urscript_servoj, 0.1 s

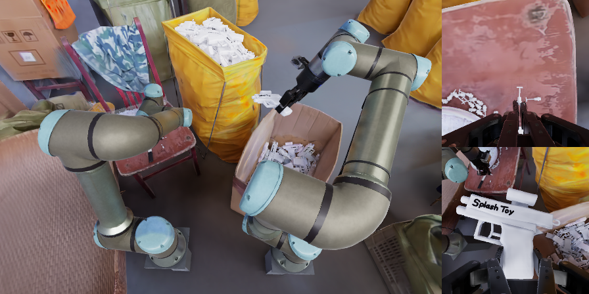R joints 65 -100 88 -64 -68 112, 411 -187 806, -4 44 -90, 65 -68 -36, 47. L joints 85 -72 112 -127 -83 -119, 526 372 455, -6 13 -99, -91 -41 0, 5. Camera -189 7 1419, 57 3 -82, 4 -100 -2
servoj([1.1274, -1.7472, 1.5440, -1.1236, -1.1872, 1.9493]) # right
rq_move(118) # right
servoj([1.4806, -1.2578, 1.9512, -2.2087, -1.4452, -2.0697]) # left
rq_move(241) # left

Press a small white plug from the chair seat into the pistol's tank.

rq_move(233) # right
servoj([1.3883, -1.2989, 1.8909, -2.2026, -1.4923, -1.9463]) # left
rq_move(255) # left
